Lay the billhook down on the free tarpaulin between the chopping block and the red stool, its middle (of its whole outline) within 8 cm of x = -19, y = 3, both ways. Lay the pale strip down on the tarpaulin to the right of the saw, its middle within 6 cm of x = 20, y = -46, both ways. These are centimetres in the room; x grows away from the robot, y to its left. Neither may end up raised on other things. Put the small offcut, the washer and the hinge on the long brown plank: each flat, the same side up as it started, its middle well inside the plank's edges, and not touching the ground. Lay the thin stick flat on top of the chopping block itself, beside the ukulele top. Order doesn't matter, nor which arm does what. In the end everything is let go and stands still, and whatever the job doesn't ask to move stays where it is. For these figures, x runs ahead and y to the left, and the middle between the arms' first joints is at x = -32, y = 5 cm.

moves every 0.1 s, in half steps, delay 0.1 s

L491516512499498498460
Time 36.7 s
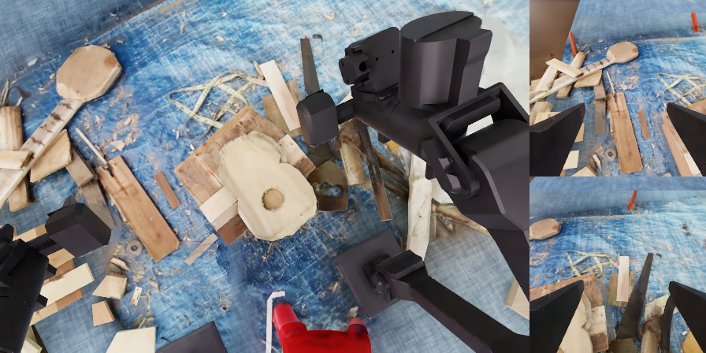C579 R525603310464565567589503546087 L422601260467566568590500544086

L481532526495498497460
L465560547491494494460
L455574563490492491480
L446590573488490491500
L441592575486488490500
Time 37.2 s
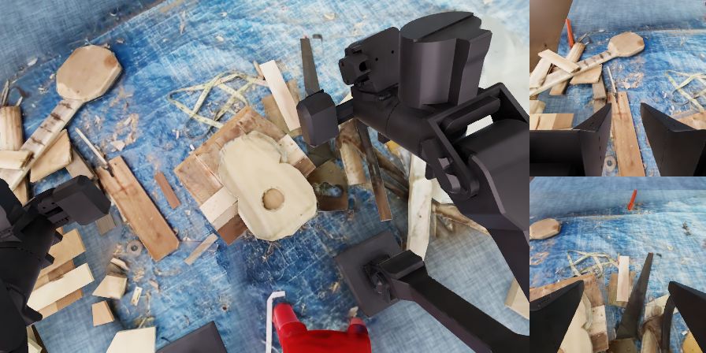C579 R525603310464565566589503546087 L415615270468572562588498547030

L440594577486488490500
L442594578486488490500
L442594578488488491500
L441592575488486491500
L440592577488486491500
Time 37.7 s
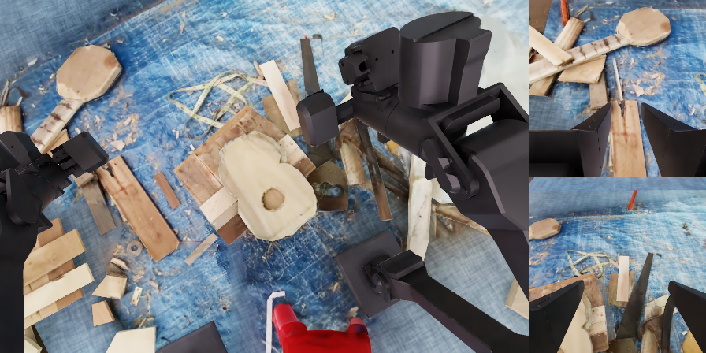C579 R525603310464565566589503546087 L401639289469581549583498556031

L442594578487486493500
L447592569487486493500
L453590560487488493500
L468574541491492496500
L479562525493494496500
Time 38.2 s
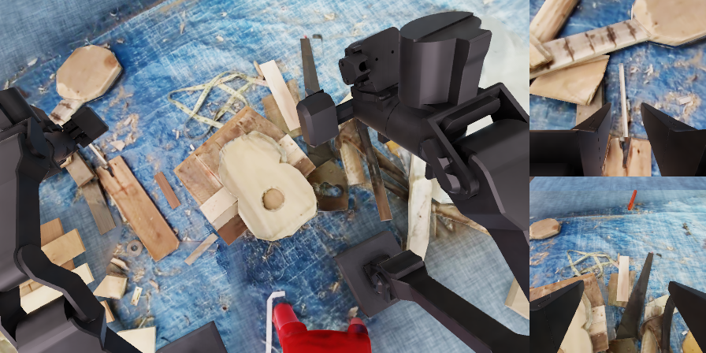C579 R525603310464565566589503546087 L388663305470588536576499565031

L488544513497496497500
L495532505497498497500
L498522501
L498516501
L498508499
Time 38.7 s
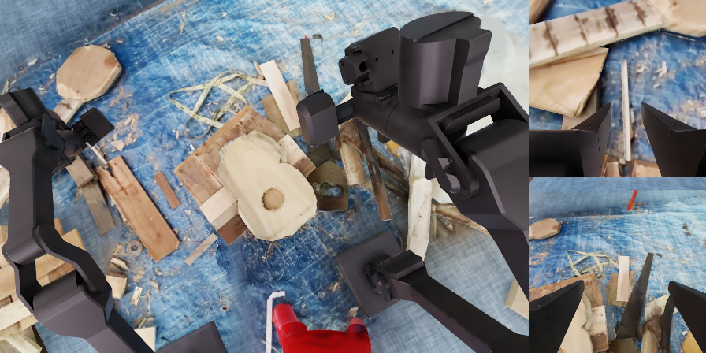C579 R525603310464565566589503546087 L386673308471590532574500567031

hold
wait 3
L499502502
L501506504502498501500
L501508504
L499508504501496502500
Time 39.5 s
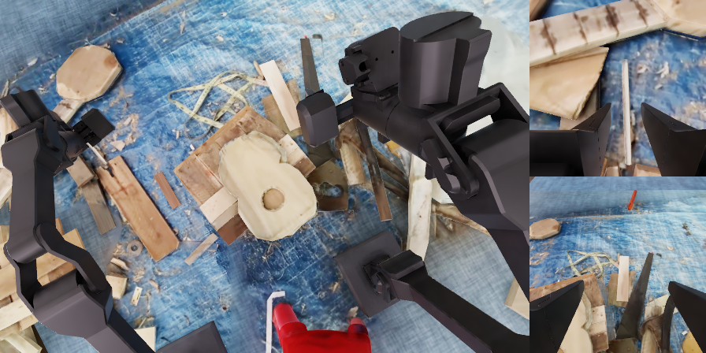C579 R525603310464565566589503546087 L386674308471590533574500567031

L499508504
L499510502
L500510500
L500510500
L500512500
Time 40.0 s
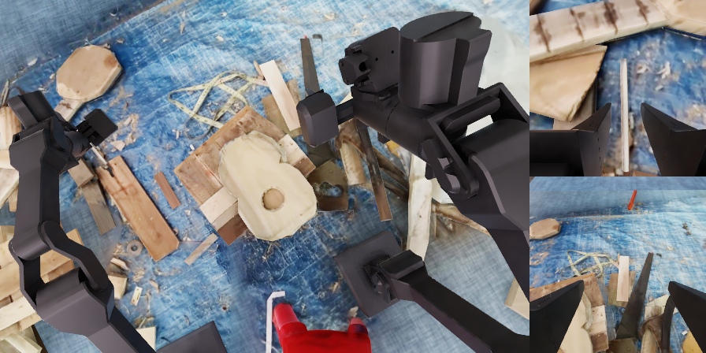C579 R525603310464565566589503546087 L386676309469589533573500568031

L500508500
L499508498
L500510500
L500510500
L498506499
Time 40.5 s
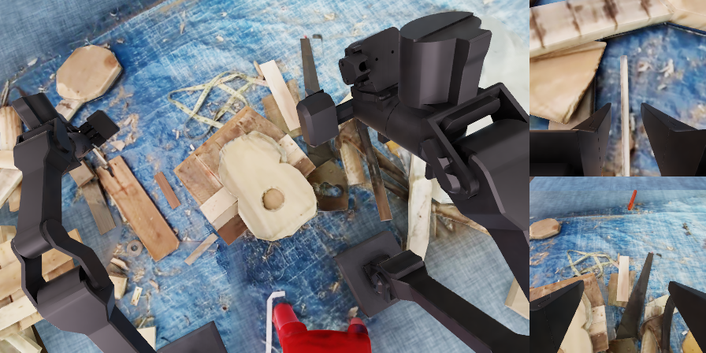C579 R525603310464565566589503546087 L386679309469589533573500568031

L499508498
L499510498
L500510500
L500508500
L500506500
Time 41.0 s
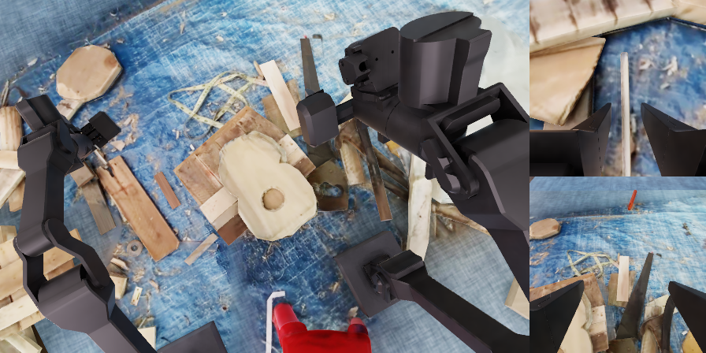C579 R525603310464565566589503546087 L386680309469589533573500568031

L500510500
L500500500
L500500500
hold
hold
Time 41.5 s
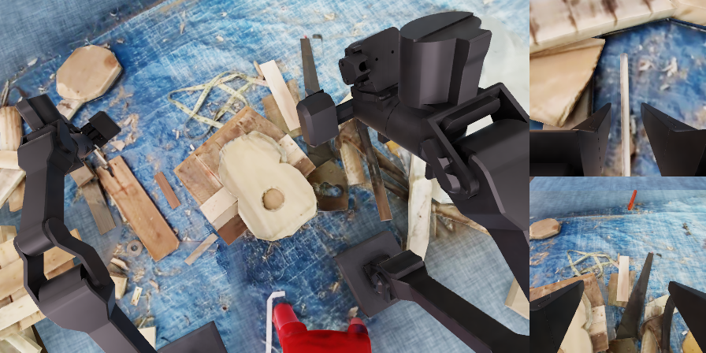C579 R525603310464565566589503546087 L386680309469589533573500568031

hold
L498500499502500501470
L500500500502500501470
L501502498500500500485
L501502498498500499495
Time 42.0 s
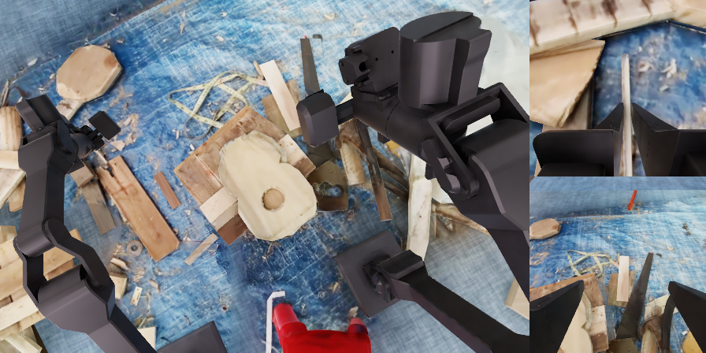C579 R525603310464565566589503546087 L386680309469589533573500568006

L500502500500500500495
L500502500500500500495
hold
hold
hold
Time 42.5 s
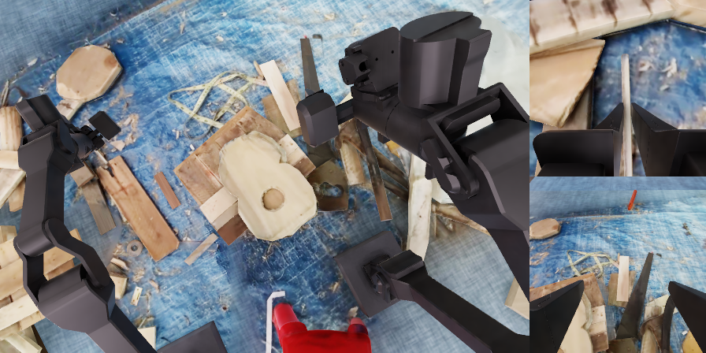C579 R525603310464565566589503546087 L386680309469589533573500568006

hold
L505480497
L507458496
L536442481500504500495
L567436466500508500495
L597446453500512500495
L607450445500512500495
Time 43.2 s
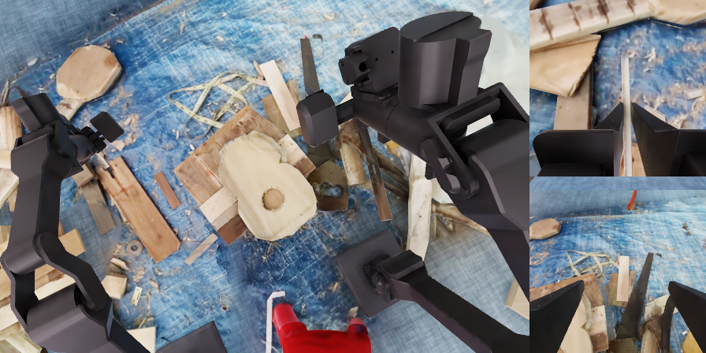C579 R525603310464565566589503546087 L395670304471590533575500566006

L613456441500512500495
L613456441500512500495
L615456441500512500495
L615456441500512500495
L615456441500512500495
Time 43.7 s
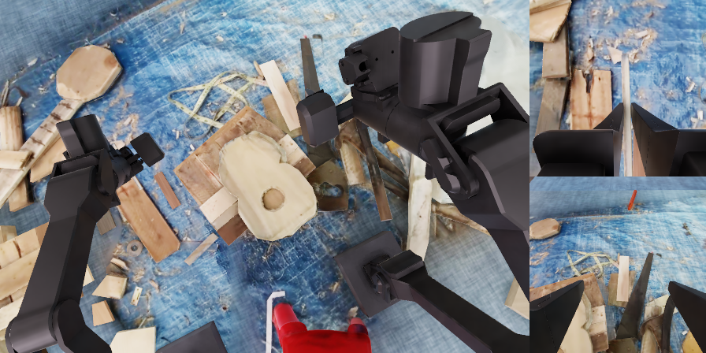C579 R525603310464565566589503546087 L423658290474590536582501557006

L613456441500512500495
L615456441502512499495
L615456439502512499495
L615456441500512500495
L613456439500512500495
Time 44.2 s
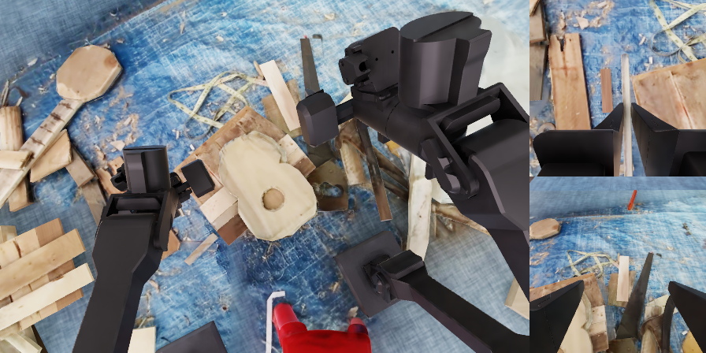C579 R525603310464565566589503546087 L452647275479590538588500548006

L613466441502514501495
L612476443502512501495
L583506458500508500495
L555528471501506498495
L524538488
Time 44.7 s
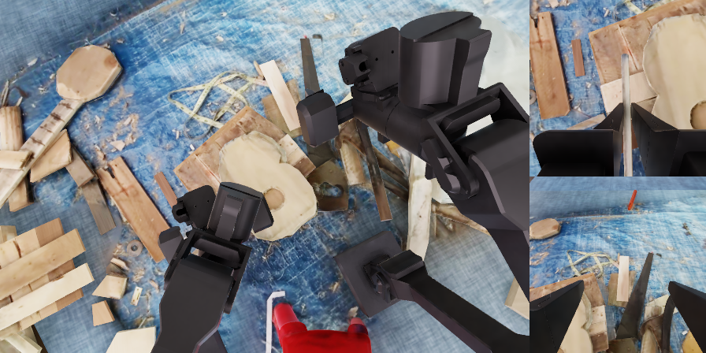C579 R525603310464565566589503546087 L477643262482590540592501540006

L509536496
L499526502
L500520500
L500508500
hold
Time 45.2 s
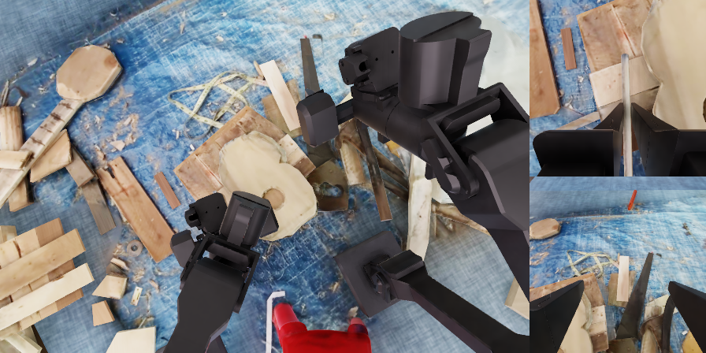C579 R525603310464565566589503546087 L479651261483590541592501538006

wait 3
L501502502
L500504506
L500508506
L500506506
L501506504
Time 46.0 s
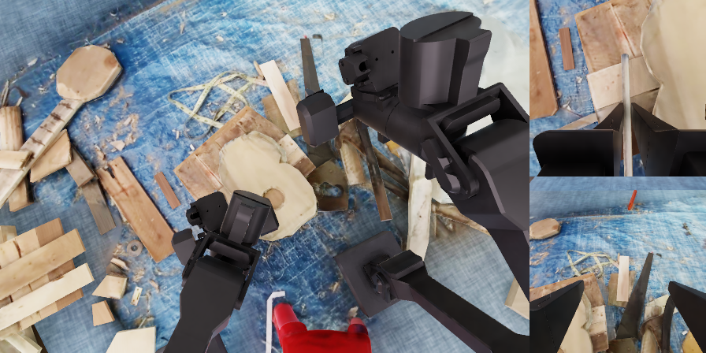C579 R525603310464565566589503546087 L479652262483590541592500539006

L501506504
L499508502
L500508500
L500508500
L500500500
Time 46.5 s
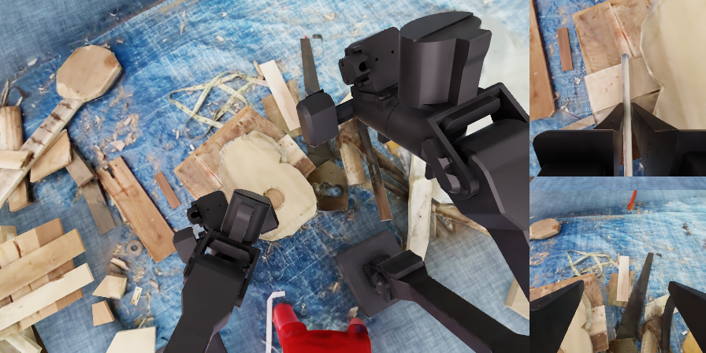C579 R525603310464565566589503546087 L479653263483589542592500539006

hold
hold
hold
hold
L499500502502500501516
L500500500500500500516
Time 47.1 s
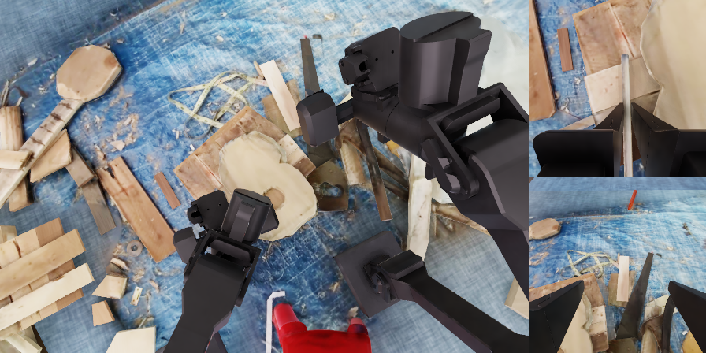C579 R525603310464565566589503546087 L479653263483589541592500539006

L500486500500500500514
L502472501
L498454493498508501500
L490442489496516501500
L476468473486542505500
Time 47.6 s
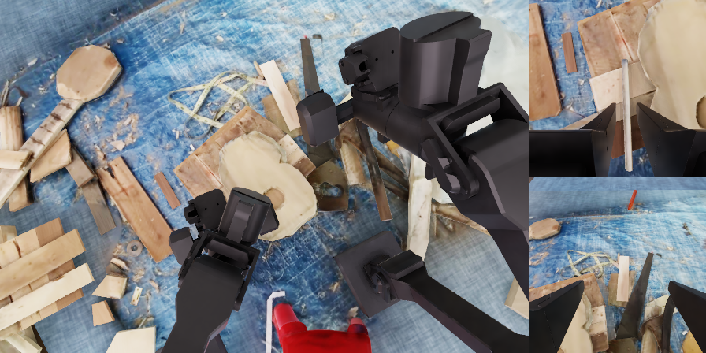C579 R525603310464565566589503546087 L479647262483590540593501536021

L463500459480562507500
L454536447475580508500
L450550446478588507500
L449564443482592504500
L448568445485592500500
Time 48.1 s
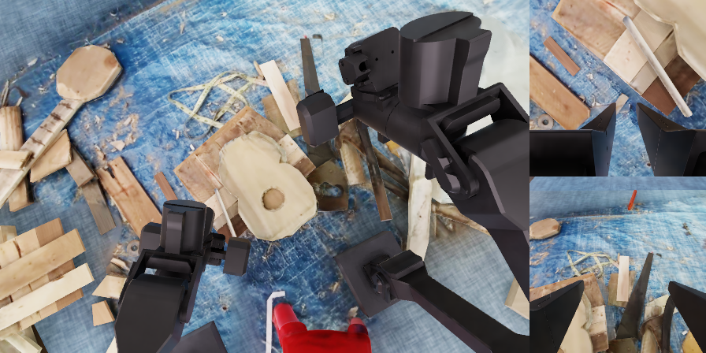C579 R525603310464565566589503546087 L469651251501596528597505476021

L458576454490576497500
L466576464495562497500
L483568479499536498500
L492556490501518498500
L498540499
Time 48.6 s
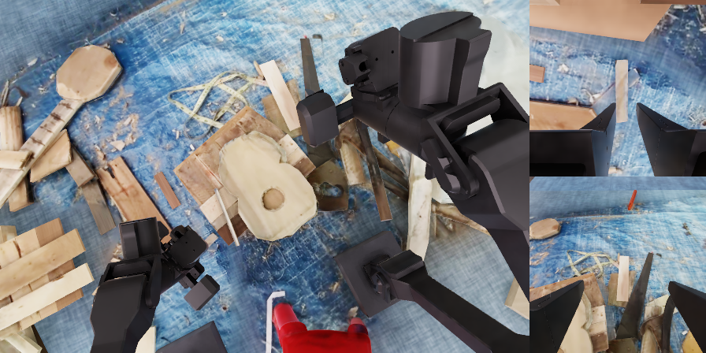C579 R525603310464565566589503546087 L461668241517597517571500430021

L498530501
L499522502
L500516500
L500508500
hold
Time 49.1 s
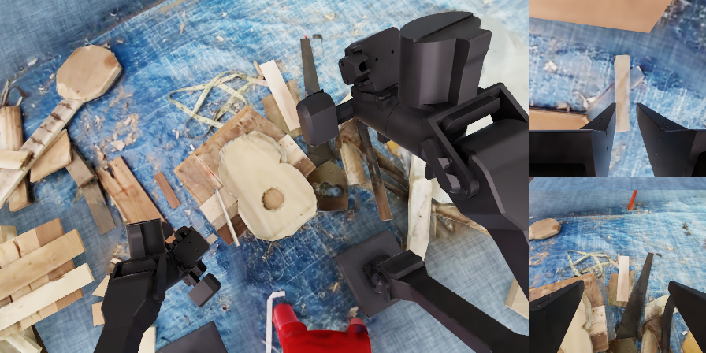C579 R525603310464565566589503546087 L461675241518597517571499429021

hold
hold
L499504502500500500514
L499506504500500500514
L498508501500500500507
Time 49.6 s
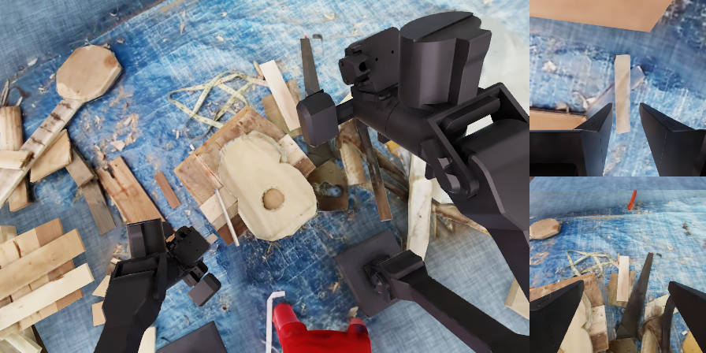C579 R525603310464565566589503546087 L461675241518597517571499429033

L499508502
L499508502
L499508502
L499508502
L499508502
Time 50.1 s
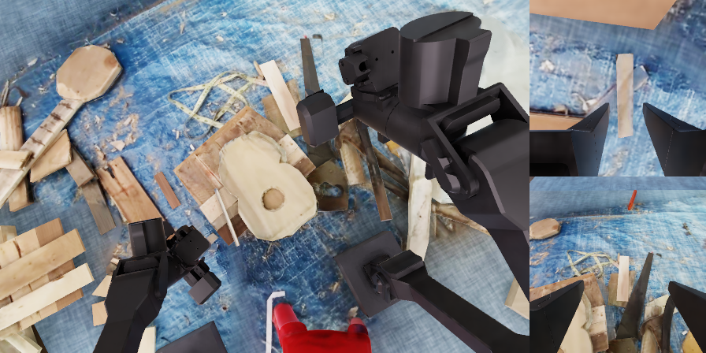C579 R525603310464565566589503546087 L460677242518597517571499429035

L500510500
L500508500
L500506500
L500508500
L500510500
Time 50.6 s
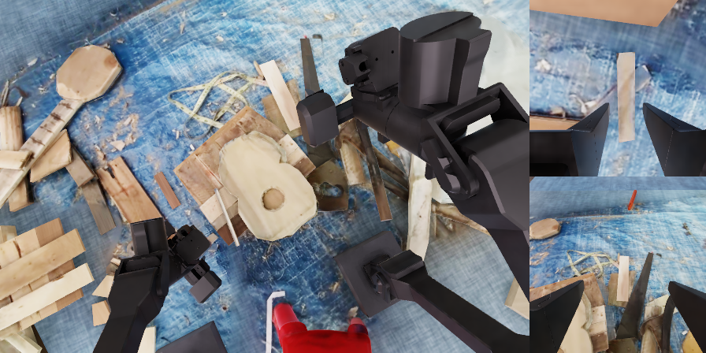C579 R525603310464565566589503546087 L460680242518597517571499429035

L500508500
L501508498
L501508498
L501508498
L500500500
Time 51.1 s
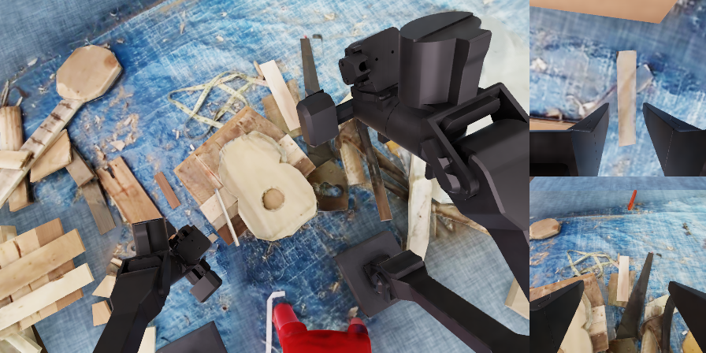C579 R525603310464565566589503546087 L460681242518597517571500430034

L500500500
L501500498
L501498496
L501496498
hold
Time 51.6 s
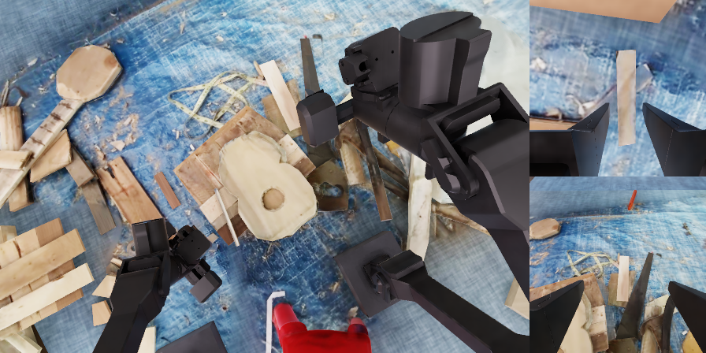C579 R525603310464565566589503546087 L460681241518597517571499429034

hold
hold
hold
L500498500500500500473
L500500500500500500473
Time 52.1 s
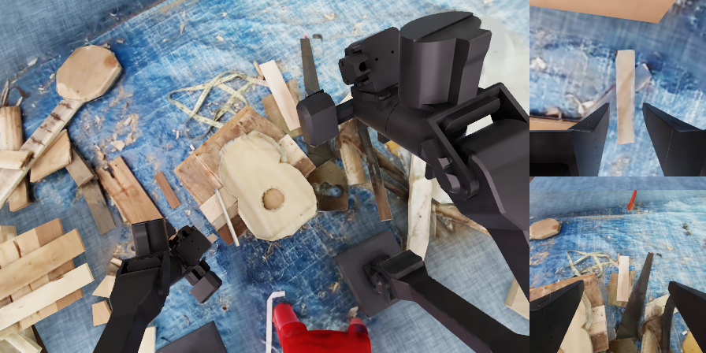C579 R525603310464565566589503546087 L460680241518597517571499429028

L500500500500500500486
L500500500500500500494
L498500499500500500494
L500500500500500500494
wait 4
L498482499
L498464499500498500490
L477458508500478500490
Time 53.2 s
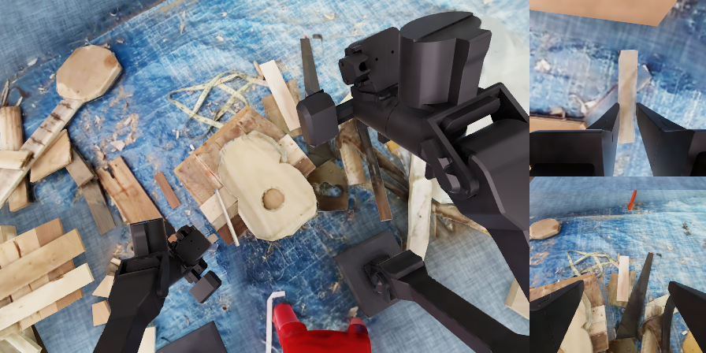C579 R525603310464565566589503546087 L460677241518597517571499429014

L458462512498460501490
L430474521498436501490
L415486525498420501490
L415496525500420500490
L425502524504430499490
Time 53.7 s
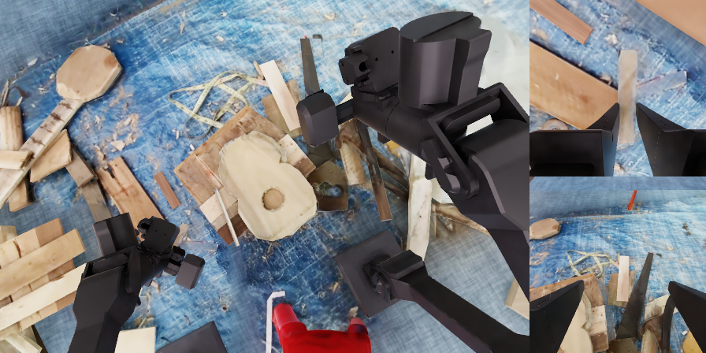C579 R525603310464565566589503546087 L446672246507597521595499469014

L444510518504448499490
L457512514502460499490
L473516509502474501490
L484518506502484501490
L493518502500494500490
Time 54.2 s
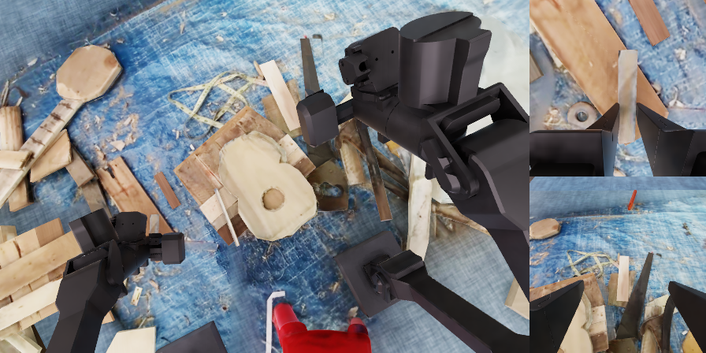C579 R525603310464565566589503546087 L434674249498597525600500507014

L496516499
L501514498
L500510500
L500504500
hold
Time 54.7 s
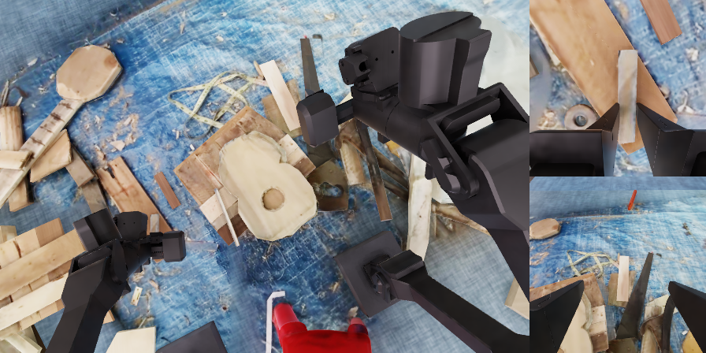C579 R525603310464565566589503546087 L434677249498597524600500508014

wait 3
L498500499500500500521
L500500500500500500521
L500486500500500500518
L500472500
L492468475496506501500
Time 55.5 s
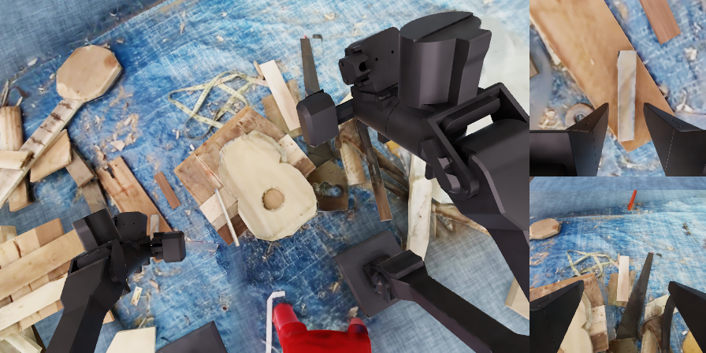C579 R525603310464565566589503546087 L434675249498597524600500508034

L486470453491512504500
L476484417481524503500
L472496393474532504500
L471506391474532504500
L473508404479530503500
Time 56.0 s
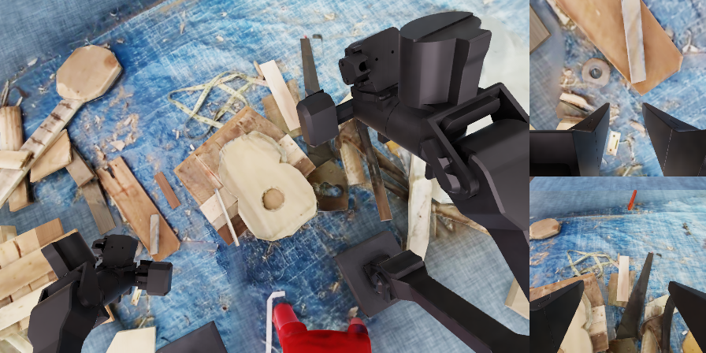C579 R525603310464565566589503546087 L429671232500599511600501491034

L479508428485522502500
L486508445487516501500
L491510464492510500500
L493510473494508498500
L495512486
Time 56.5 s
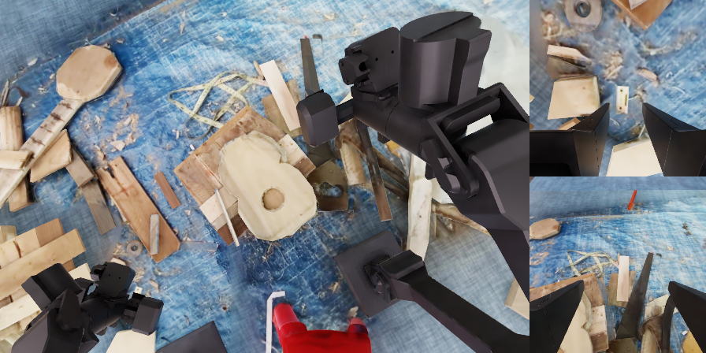C579 R525603310464565566589503546087 L425674217500600500597500474034

L499514496
L500508500
hold
hold
hold
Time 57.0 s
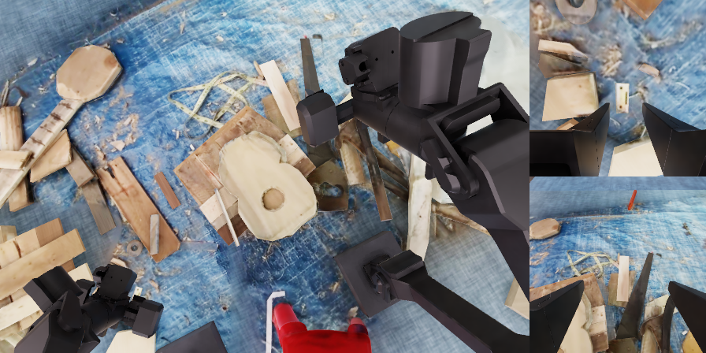C579 R525603310464565566589503546087 L425675216501600500596499473034

L498504499
L498508499
L498510501
L498510501
L498508499499498502500
L498508499
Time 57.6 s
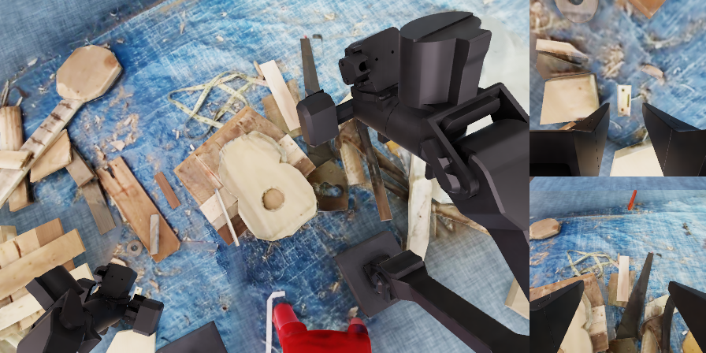C579 R525603310464565566589503546087 L425677216501600500596499473034

L498508499
L500508500
L500510500
L500508500
L500508500
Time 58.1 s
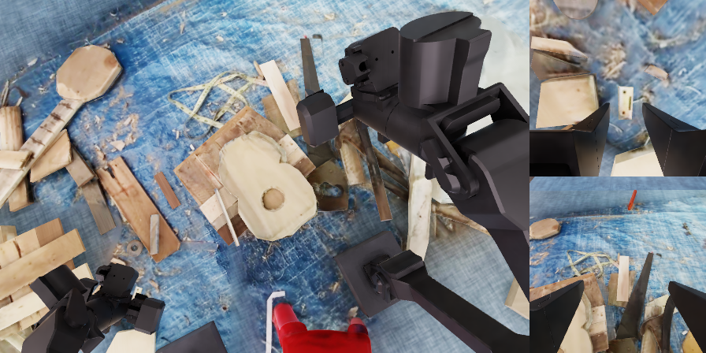C579 R525603310464565566589503546087 L424679216500600500597500474034

L500508500
L498510499
L500510500
L500508500
L500508500
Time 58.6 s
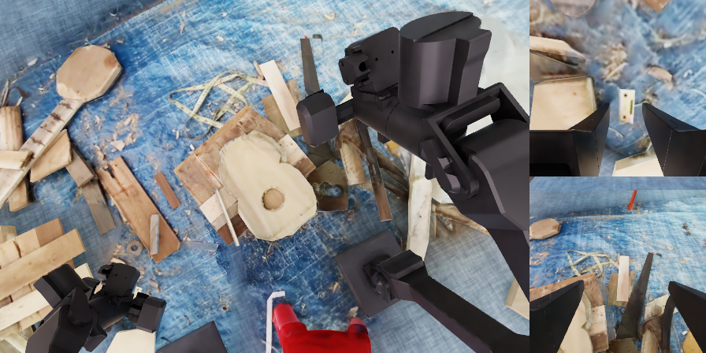C579 R525603310464565566589503546087 L424681216500600500597500474034

L500508500
L500500500
L500500500
L500500500
L500496500
L500496500
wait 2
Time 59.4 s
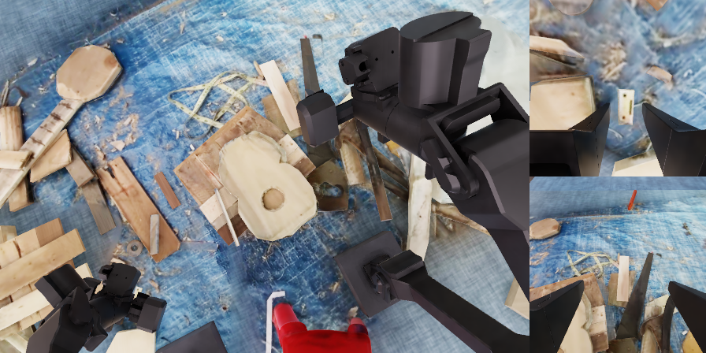C579 R525603310464565566589503546087 L425681216500600499597500474033

hold
hold
L500500500500500500474
L499502502500500500474
L500502500500500500487
hold
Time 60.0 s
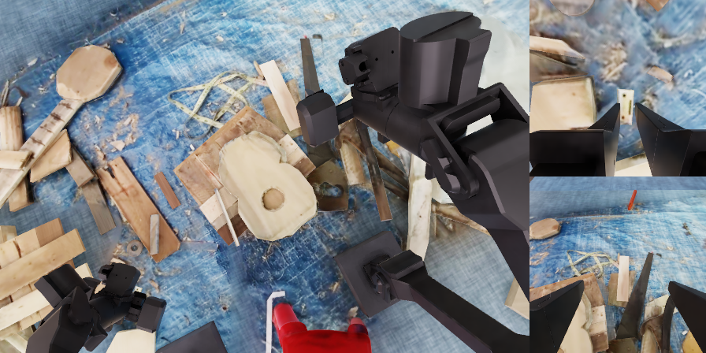C579 R525603310464565566589503546087 L424681216500600499597500474013

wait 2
L500480500
L500458500
L495446526
L491446549
L483462589
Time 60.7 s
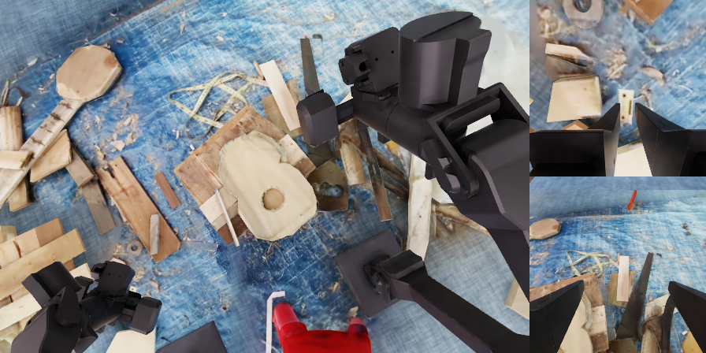C579 R525603310464565566589503546087 L424673219500600499596500474013

L478478614
L476492630
L476500630
L474504630502500501490
L477502628
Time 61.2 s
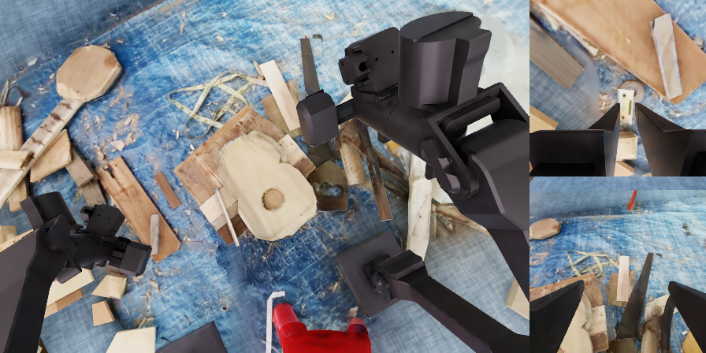C579 R525603310464565566589503546087 L417670251500600499596500474013

L476504622
L477504618
L481510594
L487512573
L490516547
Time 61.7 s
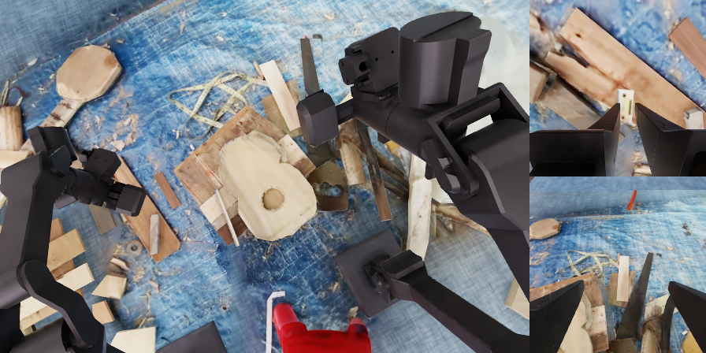C579 R525603310464565566589503546087 L412673276500600499596500473013

L494518531
L496518514
L498518506
L501514502
L500510500
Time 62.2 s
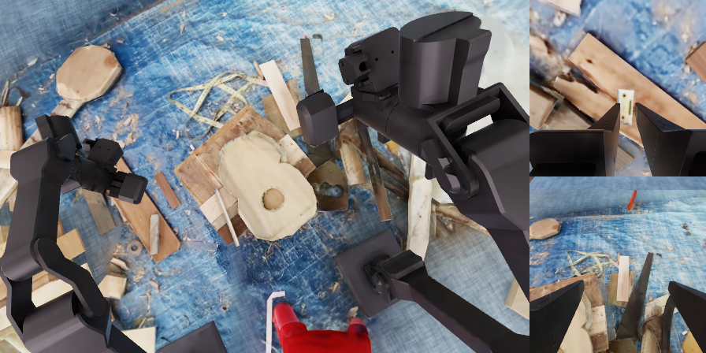C579 R525603310464565566589503546087 L411677281500600499596500474013

L500506500
hold
hold
hold
L500500500502500501540
L500500500502500501540
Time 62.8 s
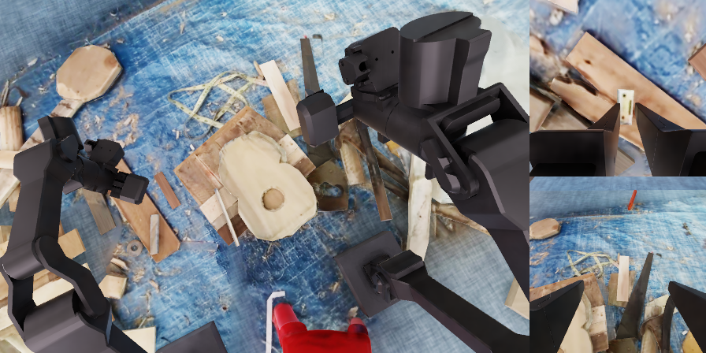C579 R525603310464565566589503546087 L411678281500600499596500474018

L501486498500500500538
L501468498500500500516
L506466470500510500500
L513472443500518500500
L522488407500530500500
